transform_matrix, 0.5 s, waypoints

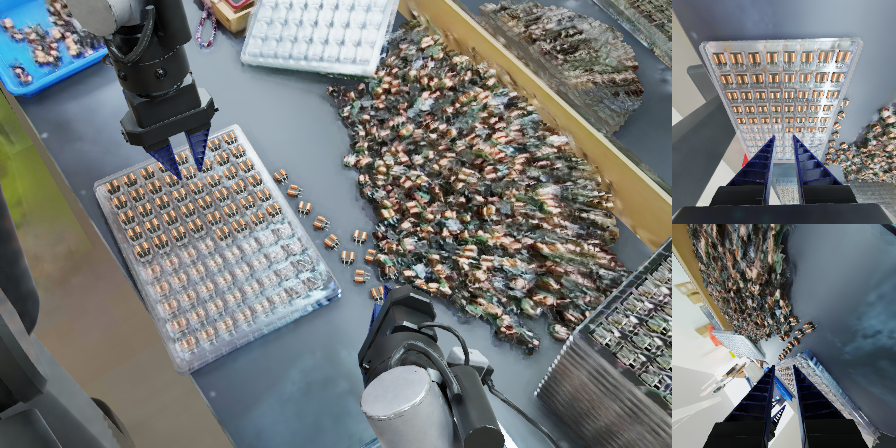R 392 -177 103, 46 63 -62, -64 -24 -73, 27. L 286 137 114, -2 -18 -98, 99 -10 -1, 28. Camera 115 -467 914, 30 44 -85, 82 -57 0
right matrix: 0.609 -0.644 0.462 0.392 -0.735 -0.239 0.634 -0.177 -0.298 -0.726 -0.619 0.103; gripper: 0.027
left matrix: 0.100 0.995 -0.024 0.286 0.979 -0.102 -0.177 0.137 -0.179 -0.006 -0.984 0.114; gripper: 0.028

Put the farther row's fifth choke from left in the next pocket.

right matrix: 0.066 -0.944 0.322 0.433 -0.820 0.133 0.556 -0.124 -0.568 -0.301 -0.766 0.077; gripper: 0.026
left matrix: 0.095 0.995 -0.015 0.288 0.980 -0.096 -0.174 0.218 -0.174 0.002 -0.985 0.127; gripper: 0.027
